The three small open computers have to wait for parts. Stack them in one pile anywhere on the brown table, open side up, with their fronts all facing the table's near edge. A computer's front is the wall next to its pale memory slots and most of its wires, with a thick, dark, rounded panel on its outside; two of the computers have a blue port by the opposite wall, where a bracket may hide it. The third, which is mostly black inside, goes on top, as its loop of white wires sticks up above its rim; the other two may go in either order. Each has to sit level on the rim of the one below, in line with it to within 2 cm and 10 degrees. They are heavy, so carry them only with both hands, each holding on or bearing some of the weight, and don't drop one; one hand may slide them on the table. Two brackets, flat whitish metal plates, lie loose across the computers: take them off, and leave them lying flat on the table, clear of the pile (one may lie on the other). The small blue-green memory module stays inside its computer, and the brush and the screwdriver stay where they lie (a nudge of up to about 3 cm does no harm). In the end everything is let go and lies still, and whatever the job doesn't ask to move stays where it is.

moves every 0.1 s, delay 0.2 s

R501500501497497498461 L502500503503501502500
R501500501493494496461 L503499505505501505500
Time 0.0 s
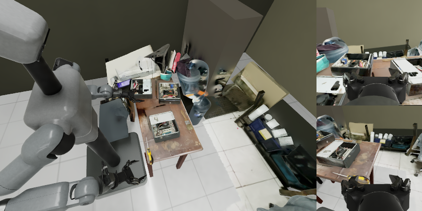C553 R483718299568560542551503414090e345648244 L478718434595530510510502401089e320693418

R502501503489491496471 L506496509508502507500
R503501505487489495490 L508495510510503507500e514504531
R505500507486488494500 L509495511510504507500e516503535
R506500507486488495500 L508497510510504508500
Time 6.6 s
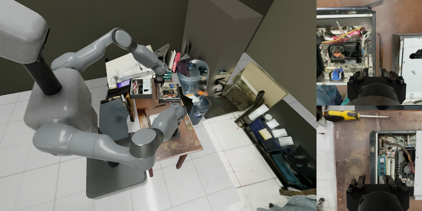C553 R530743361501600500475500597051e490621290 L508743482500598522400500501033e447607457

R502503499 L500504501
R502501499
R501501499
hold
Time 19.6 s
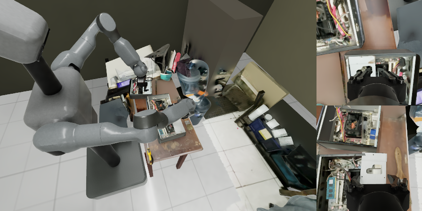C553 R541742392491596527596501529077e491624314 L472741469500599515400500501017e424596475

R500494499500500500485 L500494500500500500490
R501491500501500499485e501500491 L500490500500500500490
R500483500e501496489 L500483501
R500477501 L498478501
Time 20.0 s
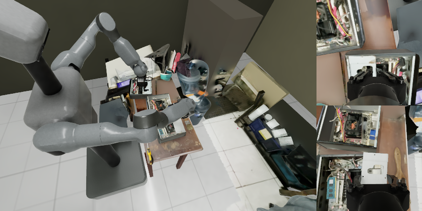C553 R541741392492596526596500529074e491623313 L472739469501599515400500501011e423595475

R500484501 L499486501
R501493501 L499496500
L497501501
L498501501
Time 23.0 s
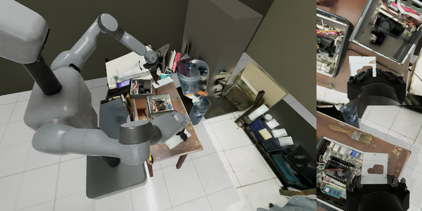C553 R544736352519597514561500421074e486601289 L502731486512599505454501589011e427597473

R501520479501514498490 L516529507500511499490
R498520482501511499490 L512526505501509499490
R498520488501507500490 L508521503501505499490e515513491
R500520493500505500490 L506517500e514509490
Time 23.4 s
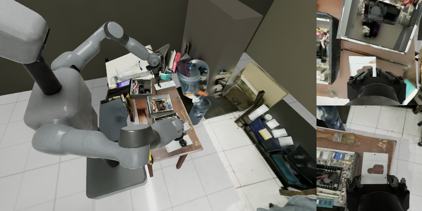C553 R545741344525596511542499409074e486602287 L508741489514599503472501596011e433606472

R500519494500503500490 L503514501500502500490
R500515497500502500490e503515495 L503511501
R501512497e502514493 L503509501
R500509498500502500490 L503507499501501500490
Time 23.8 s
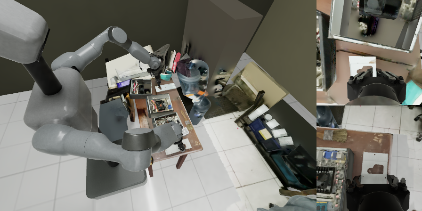C553 R545748341526596510536500407074e487607286 L509748490514599502476501597011e437611470

R500507498 L504506499e509501491
R501506500 L504505499e510501490
R502506499501501499490 L502505501500502499490
R501506500e500510493 L502505501
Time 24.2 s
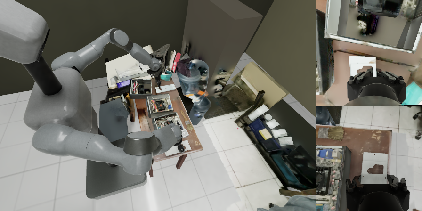C553 R545752340526596509534500406074e487611284 L510751489514599503476501597011e439613468

R500506499e500511493 L502504500
R499504500 L502502500
L502500499e505499495
L502499499e505498495
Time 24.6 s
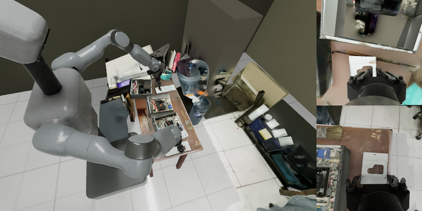C553 R545754340526596510533501406074e488613283 L510753490515599503477501597011e440614467

L502499499
L502499499
L502499498
L502500499
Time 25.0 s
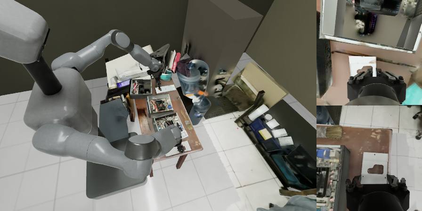C553 R545754340526596510533501406074e488614283 L510753490515599503478501597011e441614466

L502500499
hold
hold
hold
hold
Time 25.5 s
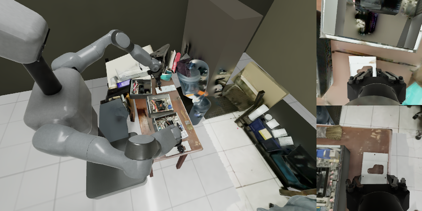C553 R545754340526596510533500406074e488614283 L510753490515599502478501598011e441614466

R500499500500501500517 L500499500500500500522
R500498500500501500517 L500498500500500500522
R500477500500500500514 L500479500500500500518
R500456500 L499462500500500501505
R501450506501498499500 L501465502
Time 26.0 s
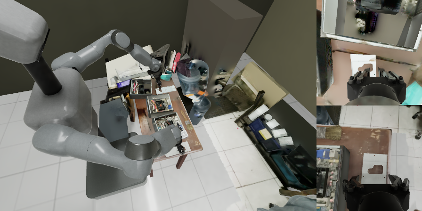C553 R545753340526596509533500406087e487613282 L510752489515599502478501598029e441613466

R497457511502496500500e490481484 L498481501
R492463512501495501500e491484486 L495491500e501487493
R496477507501497500500 L497494501e504490491
R490486515502493500500 L499493498501500499500
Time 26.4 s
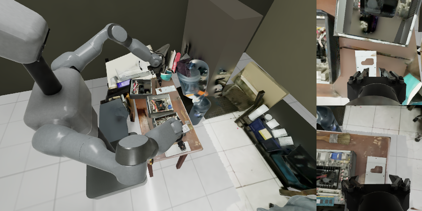C553 R543736342525596510537501407089e484604277 L511741489515599502478501597031e439604465

R481490522502487502500 L499491496501500498500
R481490524502488502500 L499490495
R482493525503488501500e499487510 L499491493500501499500
R478498528503485501500e500487514 L500492491501501498500
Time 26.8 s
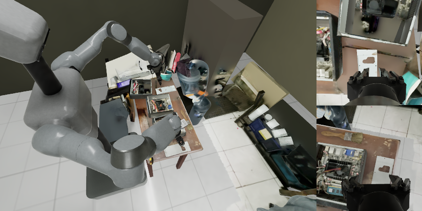C553 R539730348522596516548503412089e482601276 L511737488517599503478501598031e439600463

R482500521502488500500 L500493492e500490494
R481501522502488500500 L501495489500500499500e501491494
R478501526503486500500e501492513 L502495489500501498500
R479501523503488501500e501490516 L500496491500501498500
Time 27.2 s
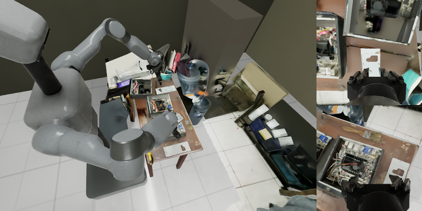C553 R531729358518596523563507423089e482598280 L512734484520598503479501598031e438596462

R481501521502488500500 L501497489501501497500
R480500525503486499500 L502497486501501497500
R480501522503488500500 L501498486
R479502523504488500500e501495514 L503498487500501498500
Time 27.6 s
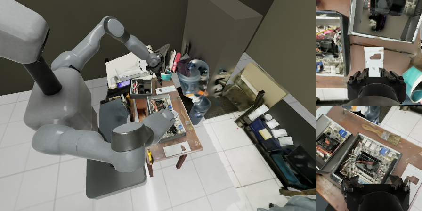C553 R524729368512594531576511436089e483596284 L513732481524597504480501598031e438594461

R478501527505486499500e501495516 L504499487501501497500
R480502520503488499500 L502500487500501498500
R480501521504489498500 L502500486500501498500
R477501527505487498500 L503499487501501497500
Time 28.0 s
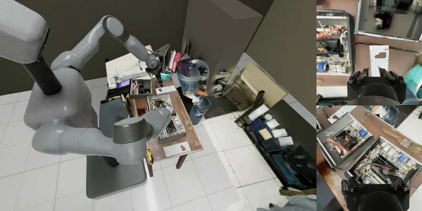C553 R516729378507592538587513452089e484595289 L515731476527596505481501598031e438592460

R478502523504488499500 L502499487500501497500
R479502523504488498500 L501500487500501497500
R476502527505487498500 L502501486501500497500
R478501524505489499500 L501501487
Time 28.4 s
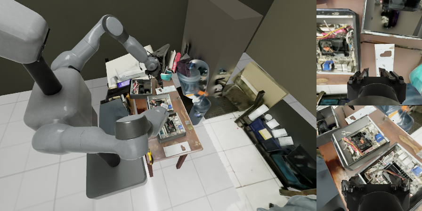C553 R509730387503589545594512468089e485596292 L516731471532595505482501598031e438591460

R478502523505489498500 L502501486500501498500
R476502526506487497500 L503501487501501497500
R477502523505489498500 L501502487
R478502522505489498500 L502503486500501498500
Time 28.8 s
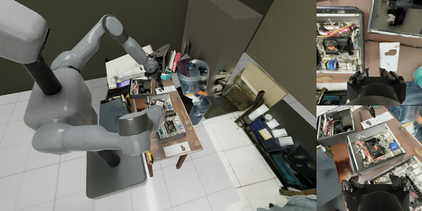C553 R502730397499586552598510486089e486598296 L518731466536593506482501598031e438591459

R478502524506488497500 L502503488500501497500e500504503
R479503523505490497500e505514507 L500504488500501498500
R488503512502495499500e504512501 L499503493
R491505509502496500500 L499504496
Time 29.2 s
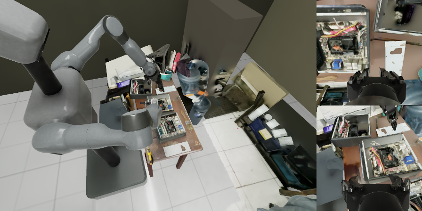C553 R494730407494582558600506503089e487601300 L519732461539592506484500599031e439591458

R493508509503496498500 L500505496
R490509510503496498500 L501505496501501499500
R490508508502496500500 L501504497
R493506506502497500500 L498504497
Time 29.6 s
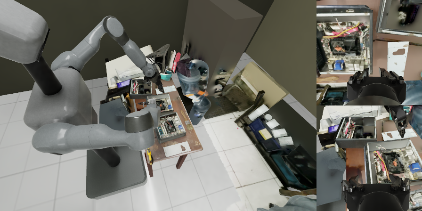C553 R491732411492579560600503509089e489605301 L519733460540591506484501599031e439592458

R496505505e503511498 L499503497
R495505504501498499500e502511497 L500502497
R495503505 L500502498
R496503505501499500500 L500502498
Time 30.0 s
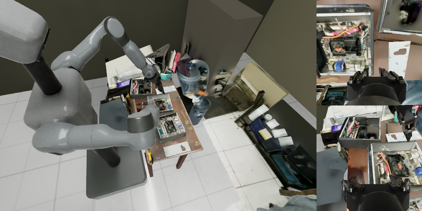C553 R488734414490578561599502513089e490608302 L519734459541591506485500599031e440593458

R496503505501498500500 L500502498
R497502503 L500501498
R498501501e501505498
Re501504497
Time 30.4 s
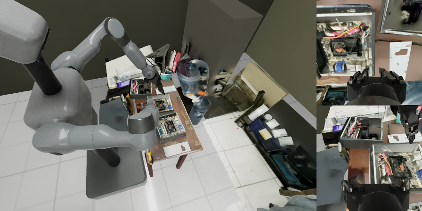C553 R487736415490578562599501515089e490611302 L519735458541591506485500599031e440593458

hold
hold
hold
R500507501500500500461 L499508500
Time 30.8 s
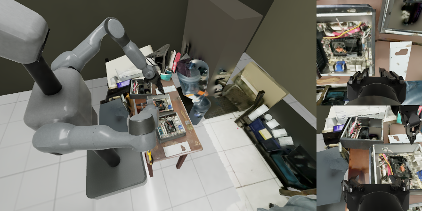C553 R487736415489578562599501516089e490612302 L520735458541591506485500599031e441594458

R500512502500500500461 L500514501
R500514502500500500472 L499515501
R500512501500500500491 L501511501
R500510500e502513497 L501508500
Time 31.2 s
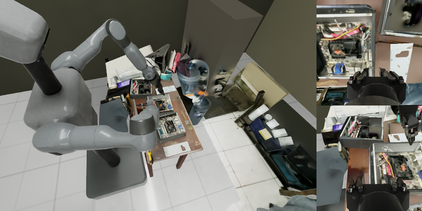C553 R487738416489577562599501516056e491614303 L519738458540591506484500599031e442596458

R500508499e502513495 L501507500
R501507500 L501506499
R502507500 L501506499
R501506501 L501506500
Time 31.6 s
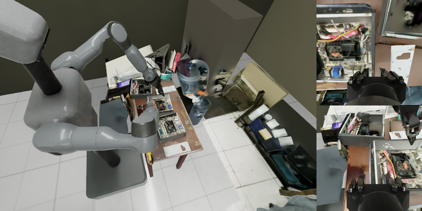C553 R487742416489578562599501516051e491618303 L519742458540591506484500599031e443599458

R500506501 L501506500e499507504
R499504500 L500504500e498505505
R500503500e500506496
Re500505496
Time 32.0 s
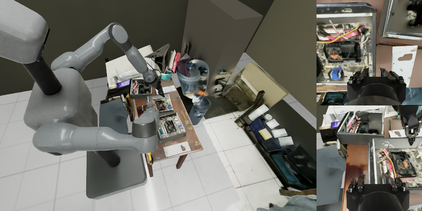C553 R487744416489577562599501516051e491620303 L520744458541591506485500599031e444601458

hold
hold
hold
hold
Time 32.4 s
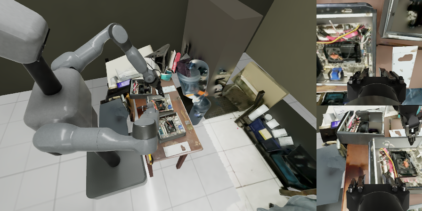C553 R487745416489577562599501516051e491621302 L519744458541591506485500599031e443601459

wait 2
R500499500500500500460 L500499500500500499469
R500499500500500500460 L500499500500500499469
R500499500500500500470 L499499499500500500481
R501499500500501499483 L500498501500500500494
R501493500500501499483 L501493501500500500494
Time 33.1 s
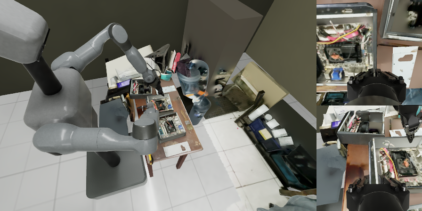C553 R487745416489577562599501516027e491621302 L519744458541591506485500599007e443601459

R502488499500500500483 L501488501500500500494
R504474500e498488487 L503473502
R505463501e497482483 L504462503
R506457502 L505456503
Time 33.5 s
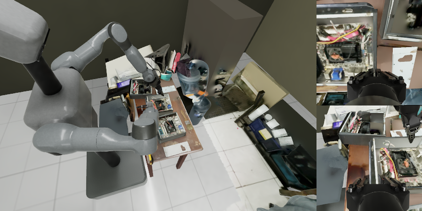C553 R486742416488578562599502516027e491619301 L518742457540592505485501599007e442599459

R505458501 L504457503
R505473501 L504472503
R505489501 L504488503e493495505
R502497500 L501497502e496501505
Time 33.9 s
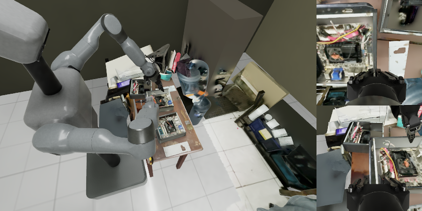C553 R486728416489578562599501516027e490612296 L519728457540592505485501599007e437589459

R503498500 L502498502
R503498500 L503497502
R504498501 L503497502
R504498501 L503497502
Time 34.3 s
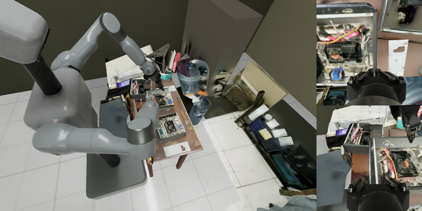C553 R486727416489578562599501516027e490611296 L519727457540591505485501599007e435588460

R503498501 L502497502
R502498500 L501498502
R502499500 L501499502
hold
L499501502
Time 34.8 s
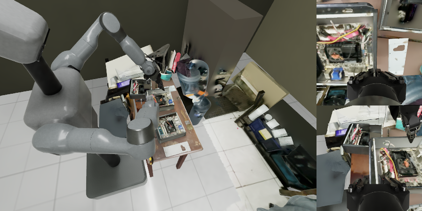C553 R487726416489577562599501516027e489610295 L519726457541591505485501599007e435588460

L499501502
L499501502
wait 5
R504499490 L502500493500499500494
R507498480500499500490 L504499484500498500494
R511499469 L506498473501498500494
R512499465500498500490 L507498469501498500494
R512499466 L507499470500498500494
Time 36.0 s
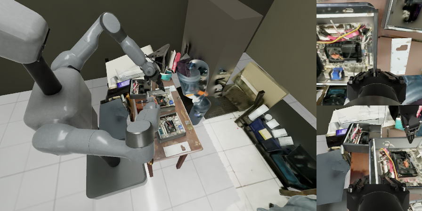C553 R489725411489577563599501517027e489609291 L521725453541591506483501599007e437588459

R512499466499498500490 L507499469e508506494
R512499464499498500490 L507500468500498500494e508508496
R512499465500498500490e491500472 L507500469
R512500466500498500490e491502473 L507500469500498500494
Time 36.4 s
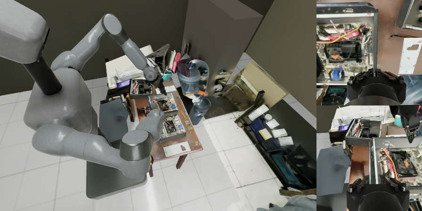C553 R493724398487577562598501520027e486607281 L524724441541591508480500598007e440589454

R513500465 L508500469500497501494
R513500467499499500490 L508500470e509513497
R514501466499498500490 L508501470500498500494e508517501
R514501465500497500490 L508502469
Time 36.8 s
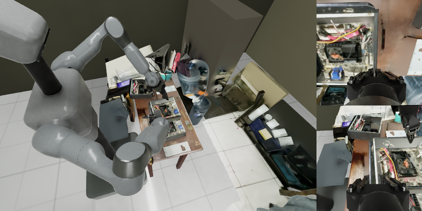C553 R497724385485577562597501523027e482607271 L527724429540591510477500597007e445591449

R513502466 L508502469500498500494
R512502469500499500490 L508502472
R511502472 L506503475500498500494e508519500
R510502476499499500490 L505502479e506522506
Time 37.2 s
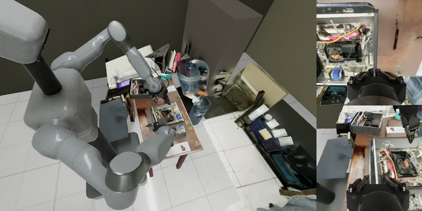C553 R502724372482577561596501527027e478607264 L530724417540591511474500596007e449596447

R508502481 L503503483
R507502485500499499490e496505491 L503502487499499500494
R505505488e497506493 L502504490
R504507491 L501507493e503518506
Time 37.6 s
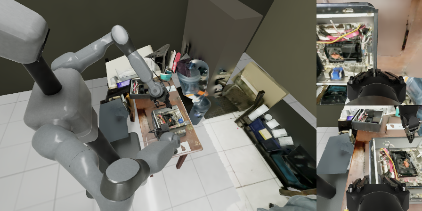C553 R505724364481577561596501528027e476607260 L532724409540591512472500596007e451602446

R503508493 L500508495e502521509
R501506495 L498506496
R501506497 L498506499
R501507498 L498506500
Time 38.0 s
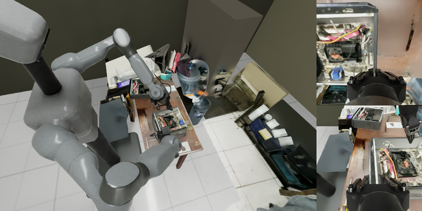C553 R506726361481577561596500529027e475609258 L533726406541591512472501596007e453607447

R501508498 L498508500e500516508
R501509498 L499508500e499518509
R501506498 L498506500
R501504499 L498503501
